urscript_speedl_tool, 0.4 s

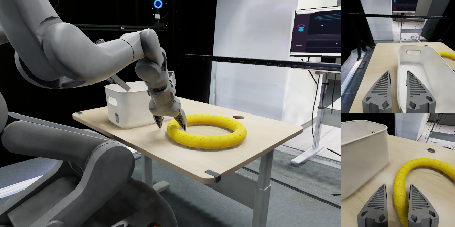R 8 331 954, 18 76 62, 96 0 -28, 84. L -204 224 1157, 61 67 43, 61 -4 -79, 60. Camera 353, 0 28 96, 100 0 0

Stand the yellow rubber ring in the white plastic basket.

speedl(in_tool([-0.001, -0.001, -0.001, 0.00, 0.00, 0.00]), a=5) # right
rq_move(74) # right
speedl(in_tool([-0.001, 0.000, 0.002, 0.00, 0.00, 0.00]), a=5) # left
rq_move(127) # left
